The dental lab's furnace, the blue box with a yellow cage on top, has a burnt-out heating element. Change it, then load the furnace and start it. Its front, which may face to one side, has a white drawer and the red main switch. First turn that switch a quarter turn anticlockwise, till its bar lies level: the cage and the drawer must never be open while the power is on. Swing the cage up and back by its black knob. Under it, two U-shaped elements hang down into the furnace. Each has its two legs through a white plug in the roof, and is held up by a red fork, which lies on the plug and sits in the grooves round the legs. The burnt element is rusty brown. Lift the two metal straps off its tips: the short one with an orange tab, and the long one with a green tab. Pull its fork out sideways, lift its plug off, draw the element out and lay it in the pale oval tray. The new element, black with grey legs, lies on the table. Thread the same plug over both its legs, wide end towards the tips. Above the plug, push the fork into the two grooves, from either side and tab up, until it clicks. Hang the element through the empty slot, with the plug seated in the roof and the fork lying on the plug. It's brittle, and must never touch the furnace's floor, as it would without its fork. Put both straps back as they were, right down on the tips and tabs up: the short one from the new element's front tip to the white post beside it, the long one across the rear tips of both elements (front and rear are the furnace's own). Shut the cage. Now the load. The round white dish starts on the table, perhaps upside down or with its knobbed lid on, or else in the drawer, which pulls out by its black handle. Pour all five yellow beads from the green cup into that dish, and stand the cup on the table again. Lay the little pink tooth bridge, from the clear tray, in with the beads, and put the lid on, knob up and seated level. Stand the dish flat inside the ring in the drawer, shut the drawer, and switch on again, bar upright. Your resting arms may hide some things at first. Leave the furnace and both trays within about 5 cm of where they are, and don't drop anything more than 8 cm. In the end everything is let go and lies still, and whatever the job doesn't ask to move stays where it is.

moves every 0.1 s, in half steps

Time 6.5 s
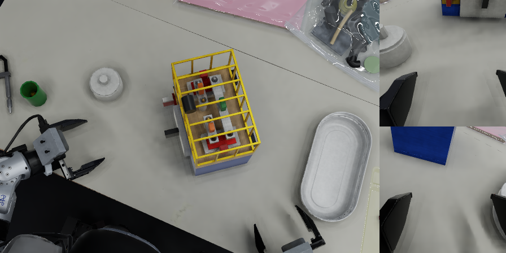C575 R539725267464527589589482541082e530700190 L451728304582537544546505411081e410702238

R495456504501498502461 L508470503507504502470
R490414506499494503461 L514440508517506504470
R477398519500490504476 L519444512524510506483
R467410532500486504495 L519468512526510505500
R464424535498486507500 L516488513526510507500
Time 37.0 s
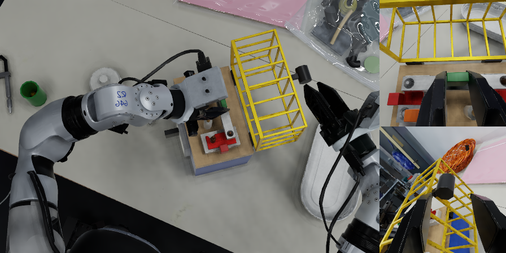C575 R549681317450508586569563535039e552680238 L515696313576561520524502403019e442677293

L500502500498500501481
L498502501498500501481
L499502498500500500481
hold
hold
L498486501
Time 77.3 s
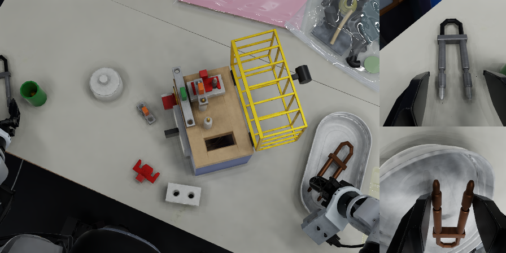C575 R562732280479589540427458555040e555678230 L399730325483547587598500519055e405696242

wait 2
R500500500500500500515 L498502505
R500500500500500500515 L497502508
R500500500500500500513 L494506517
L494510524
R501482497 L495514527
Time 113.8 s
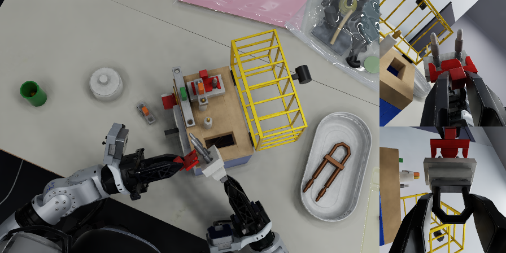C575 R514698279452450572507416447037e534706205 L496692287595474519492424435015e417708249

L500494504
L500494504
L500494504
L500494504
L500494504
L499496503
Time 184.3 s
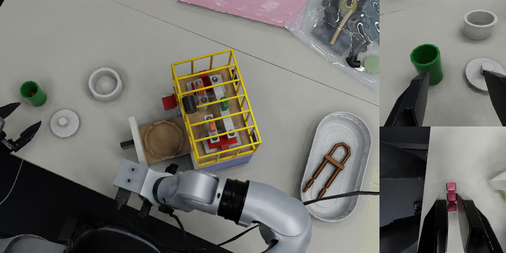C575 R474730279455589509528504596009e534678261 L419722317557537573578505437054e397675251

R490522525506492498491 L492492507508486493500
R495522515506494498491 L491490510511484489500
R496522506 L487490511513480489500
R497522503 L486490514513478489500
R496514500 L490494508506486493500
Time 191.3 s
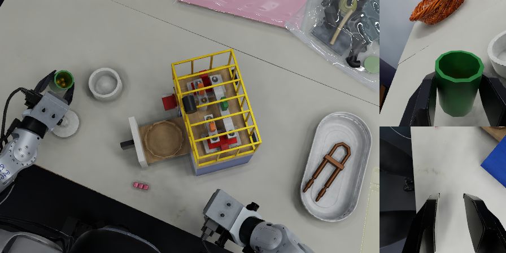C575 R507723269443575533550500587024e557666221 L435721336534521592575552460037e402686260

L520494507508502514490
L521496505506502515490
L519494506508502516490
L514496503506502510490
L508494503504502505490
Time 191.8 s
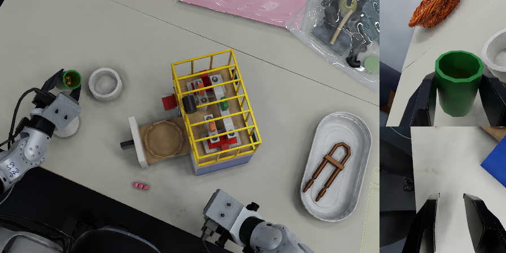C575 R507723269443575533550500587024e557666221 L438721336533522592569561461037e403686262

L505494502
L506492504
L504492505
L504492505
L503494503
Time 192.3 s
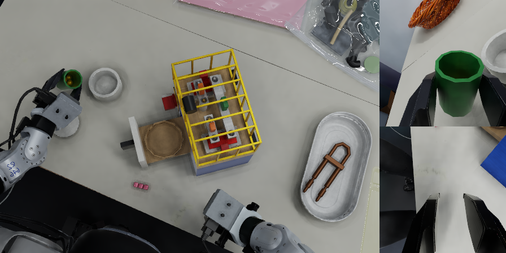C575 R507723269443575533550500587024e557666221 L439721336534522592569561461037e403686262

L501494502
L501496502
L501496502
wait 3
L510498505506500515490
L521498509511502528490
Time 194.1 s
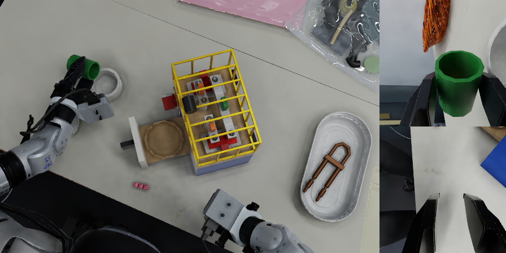C575 R507723269443575533550500587024e557666221 L447720342529520593513596475037e408687270

L504502499514508542490
L504502499514508542490
L506500498511508534490
L504500499509506529490
L504500499507504525490
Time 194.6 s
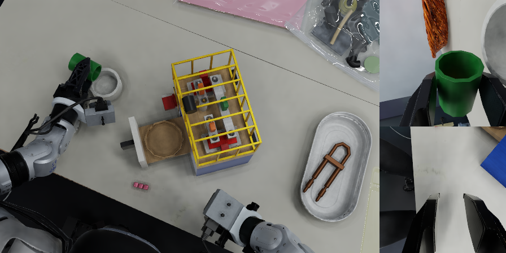C575 R507723269443575533550500587024e557666221 L448720342529520593487598483037e409686272

L504498500509504524490
L504496499509506524490
L504498499509506524490
L504500499509506524490
L504500500509504524490
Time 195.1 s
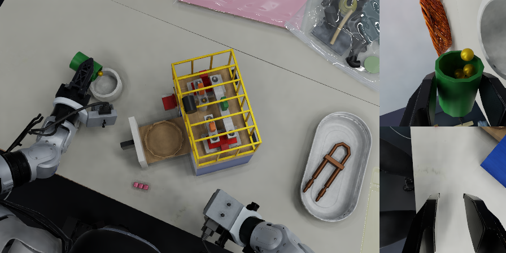C575 R507723269443575533550500587024e557666221 L449720342530520593470595490037e410685273

L506502500509504522490
L504504499507504523490
L506504498507504523490
L504504499509504524490
L502502499509504524490
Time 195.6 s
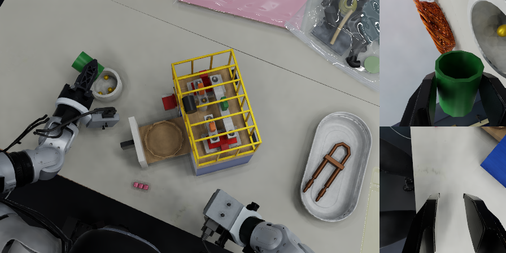C575 R507723269443575533550500587024e557666221 L450720342530520593456589495037e411685274

L504504499509506524490
L504504499506504515490
L500502500504502509490
hold
hold
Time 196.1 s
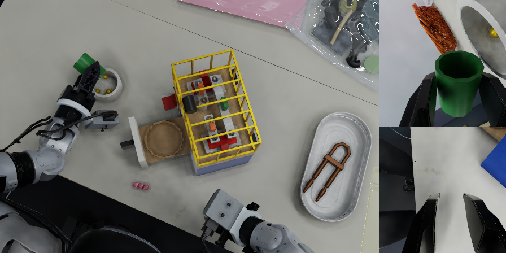C575 R507723269443575533550500587024e557666221 L450721341530520593447585499037e411685275

hold
hold
hold
hold
hold
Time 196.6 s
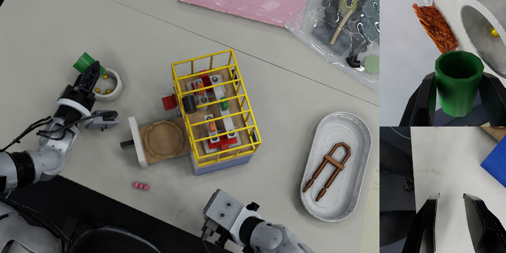C575 R507723269443575533550500587024e557666221 L450721342530520593446584500037e411685275

hold
L498498501496496484490
L496494501490492469490
L494494502485490456490
L498492501484492453490
L492490501485490454490
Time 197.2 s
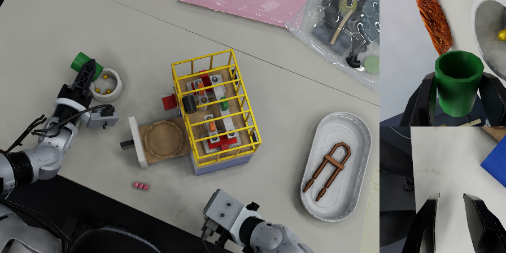C575 R507723269443575533550500587024e557666221 L449720342529520594467594490037e410686273

L492488501487492454490
L491490499487492454490
L491490499484492453490
L486492497484492453490
L483492494484494453490
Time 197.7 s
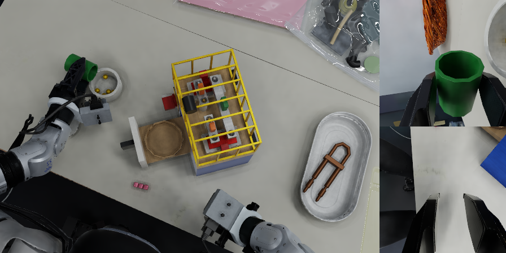C575 R507723269443575533550500587024e557666221 L446719341529522593499597477037e407684271

L481494494484494453490
L477492496484492453490
L480492497486492452490
L478490498486492452490
L478490498486492452490
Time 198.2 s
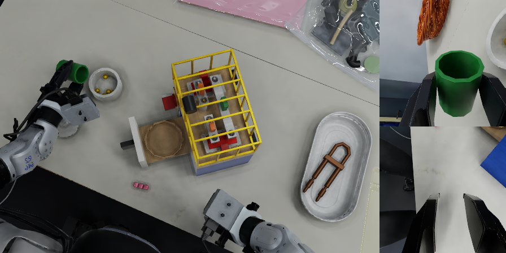C575 R507723269443575533550500587024e557666221 L441719340531524592531589466037e405683267

L476490499486492452490
L476492499486492452490
L474494499487492454490
L474494499487492454490
L474494499488492451490
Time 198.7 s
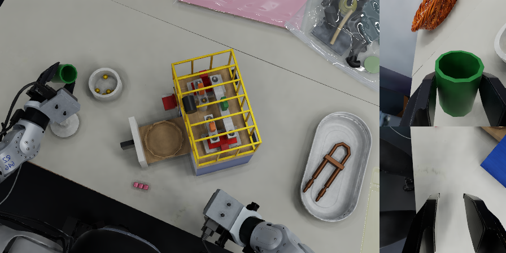C575 R507723269443575533550500587024e557666221 L436720339534524591559570460037e403683264

L474496499487492449490
L472496500488490451490
L470496501486490452490
L470498499486492452490
L468498499486492452490
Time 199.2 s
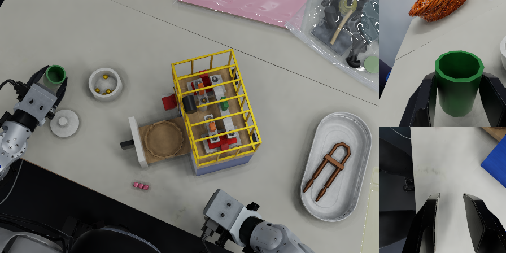C575 R507723269443575533550500587024e557666221 L431721338537523590579544457037e403685261

L467500498488492453490
L467500498487490454490
L464502496487490454490
L469508497489492461490
L473514497493492471490
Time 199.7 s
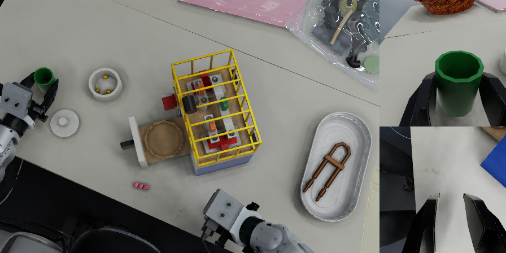C575 R507723269443575533550500587024e557666221 L426724337540521589590509458037e404690259

L478514500496492478490
L483508500499494485490
L487508501501496491490
L490508502
L492510501
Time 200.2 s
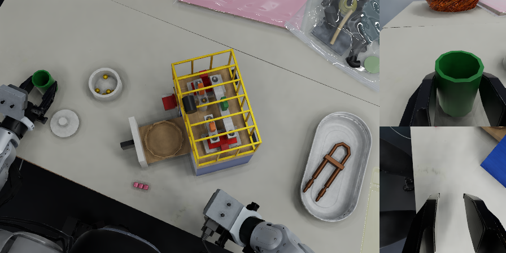C575 R507723269443575533550500587024e557666221 L424727337539519590592501460037e406693259

L493514498
L494512496
L495506498
L495502498
L495502498
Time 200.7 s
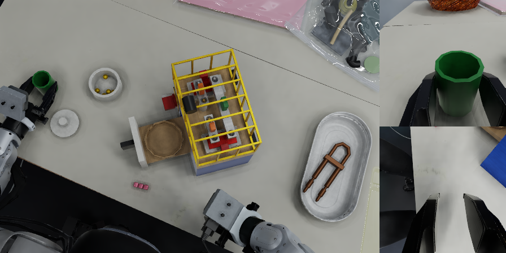C575 R507723269443575533550500587024e557666221 L424728338539518590592501460037e407695259

L496502495
L496502495
L497502497
L497502499
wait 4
L497502499498500501517
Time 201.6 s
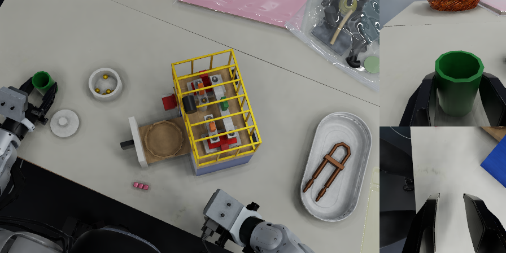C575 R507723269443575533550500587024e557666221 L424728337539518590592501460037e407695259

L497502499498500501517
L500502500500500500514
L501494504
L501494504
L501494502
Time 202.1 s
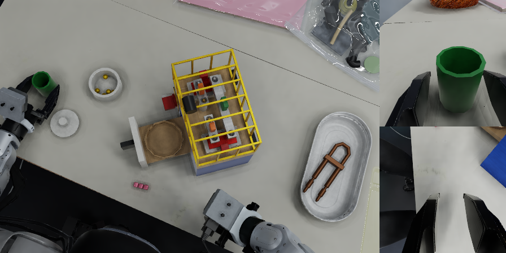C575 R507723269443575533550500587024e557666221 L423729337539519590592501460053e407695259

L501496502
hold
hold
L489494472
L477490447
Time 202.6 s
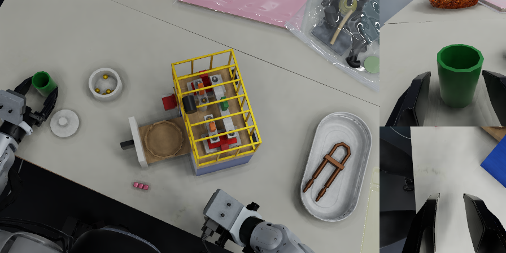C575 R507723269443575533550500587024e557666221 L423729336539519590592501460053e406695258

L491482431496510501500
L510472436499518503500
L535474442497528508500
L551482448495534510500
L560490449493540515500
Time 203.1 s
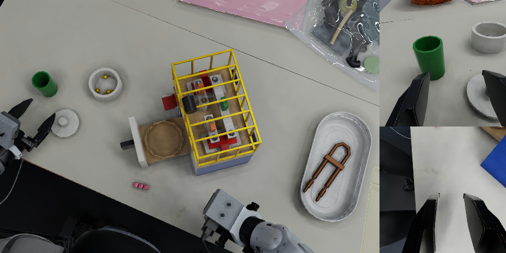C575 R507723269443575533550500587024e557666221 L424725321550525583585504448053e399684251

L561498447491540516500
L560506445492540518500
L560512445490538519500
L560516443490538519500
L557520442488538519500
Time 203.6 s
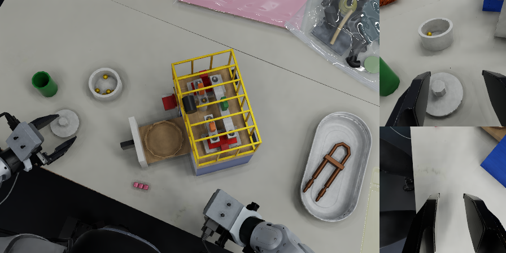C575 R507723269443575533550500587024e557666221 L439725310570537561562511422053e398675253

L557524442488538519500
L555526443486538520500
L555526443486540520500
L555526443486540520500
L554524441486540520500
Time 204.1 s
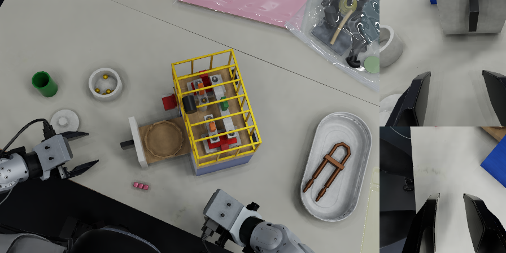C575 R507723269443575533550500587024e557666221 L452728299578551536535512407053e399672258

L552524440487538522500
L549522443487538522500
L548518445487536522500
L527516460489524517500
L524514461489522517500
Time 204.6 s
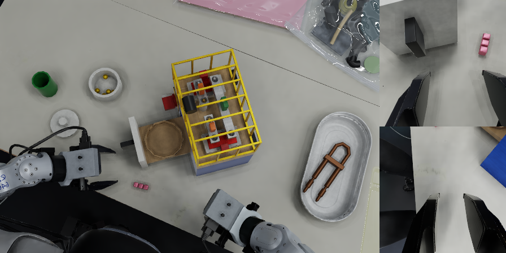C575 R507723269443575533550500587024e557666221 L463730290577562513509509401053e400672262

L523510465489522517500
L526506468491522516500
L515510473492514514500
L510508477494512511500
L511506479494512511500
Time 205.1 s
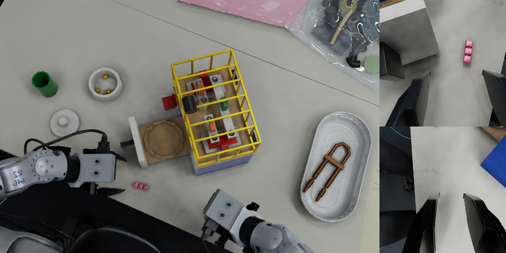C575 R507723269443575533550500587024e557666221 L467730286572569500495506400053e401673264

L514502482495512510500
L512504481495510510500
L510504481495510510500
L511504483495510510500
L508504486495510508500
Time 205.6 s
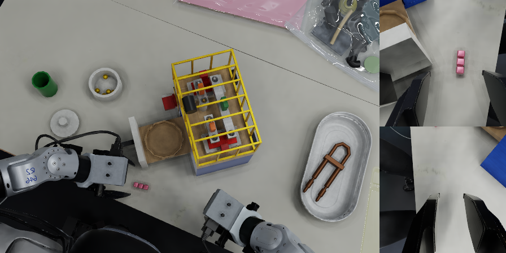C575 R507723269443575533550500587024e557666221 L471730284568573494488504401053e403675267

L502506489496506506500
L499506492
L500504494
L500502494
L500502496
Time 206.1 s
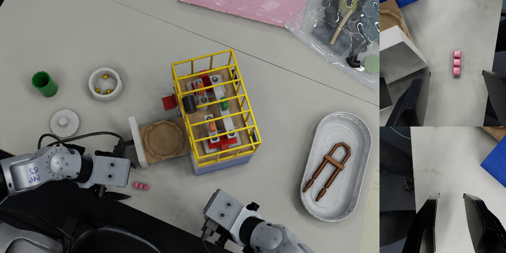C575 R507723269443575533550500587024e557666221 L471730283567574491485502401053e403676267

L500502496
hold
hold
hold
hold
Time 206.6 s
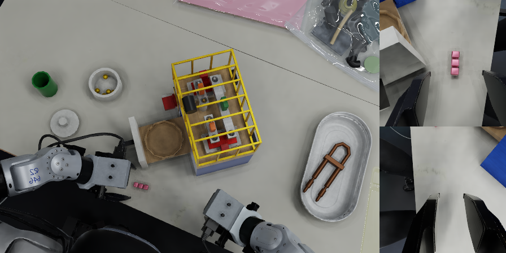C575 R507723269443575533550500587024e557666221 L471730282566574491485502401053e403676267

L500500500500500500474
L500500500500500500474
L500500500500500500485
hold
hold
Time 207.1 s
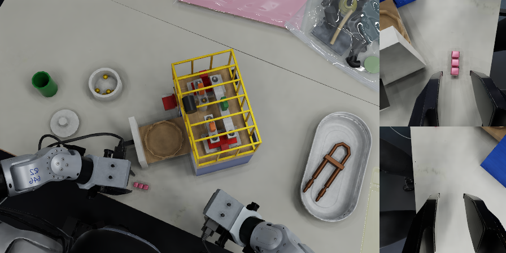C575 R507723269443575533550500587024e557666221 L471730282566574491485502401027e403677267

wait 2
L504506500500506500500
L508512499500514500500
L511518500500512500500
L509518501501510502500
L509516501501506502500
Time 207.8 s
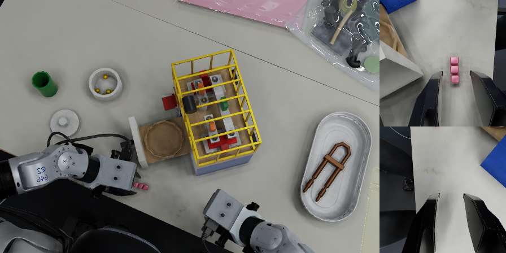C575 R507723269443575533550500587024e557666221 L474733282566574486477502403027e405681269

L507514502
L506514500
L509514501
L509512501
L505508502
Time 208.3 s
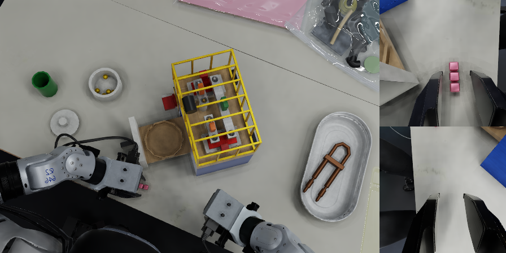C575 R507723269443575533550500587024e557666221 L475736281565574484476501403027e407684269

L501504504
L500500506
L500498506
L501498504
L501498504
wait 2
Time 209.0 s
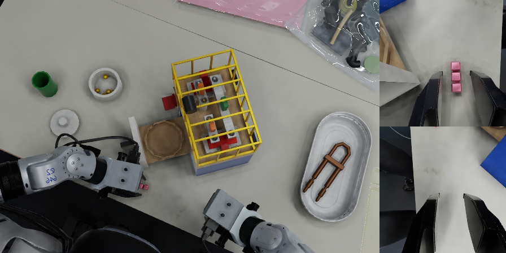C575 R507723269443575533550500587024e557666221 L475736281565575485476501403027e407685270

hold
hold
L500500500500500500472
L500500500500500500472
L500500500500500500486
L500500500500500500492
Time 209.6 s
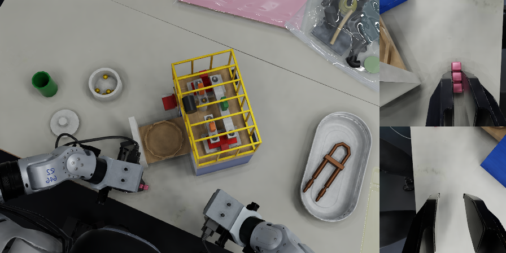C575 R507723269443575533550500587024e557666221 L476736281565574485476502403009e407684270

L500500500500500500492
L500500500500500500492
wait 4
L498472501
L496442501
L479442517497496497492
L460462530493492494492
L450476543493490492492
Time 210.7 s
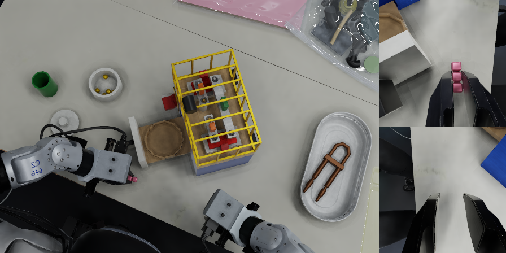C575 R507723269443575533550500587024e557666221 L469729285564575487480500402009e404676269

L450478553495486493492
L452480559498484494492
L449484562496480495492
L466488545499486496492
L471486552499482498492
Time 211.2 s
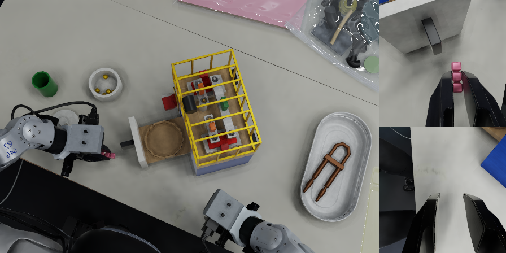C575 R507723269443575533550500587024e557666221 L459726296567574492491498400009e403671267

L472484562497476499492
L470484572497470499492
L478486577497466499492
L486486582497464497492
L492488567497470497492
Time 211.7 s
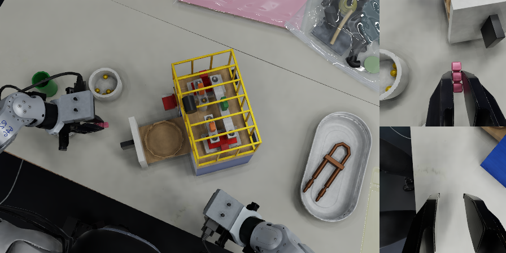C575 R507723269443575533550500587024e557666221 L456723312568573506512497401009e405674270

L495494564497470499492
L501494570499470498492
L505492575501470497492
L494498552500478500492
L490502542501486504492
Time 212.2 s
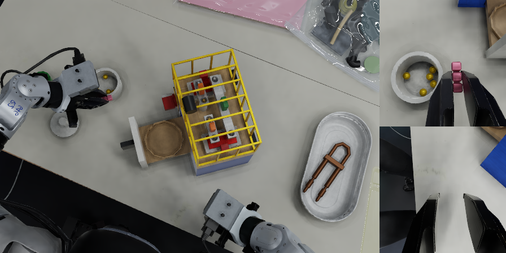C575 R507723269443575533550500587024e557666221 L457722324568571518529496404009e409679275

L494500541504490505492
L497498544505492507492
L495502536502492506492
L494502530502494506492
L495500526501496504492
